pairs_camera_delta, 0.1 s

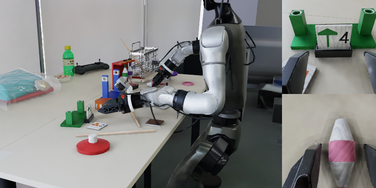R 58 -46 1571, -64 74 20, -2 -28 96, 44. L -125 45 1128, -96 20 19, 14 -25 96, 57. Camera 400, 0 -96 -27

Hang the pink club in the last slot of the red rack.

R: position x=+0 y=+0 z=+0 rotation rx=+0.0 ry=-0.1 rz=+0.0 grip=-2 | L: position x=+0 y=+0 z=+0 rotation rx=-0.1 ry=+0.0 rz=+0.0 grip=+1
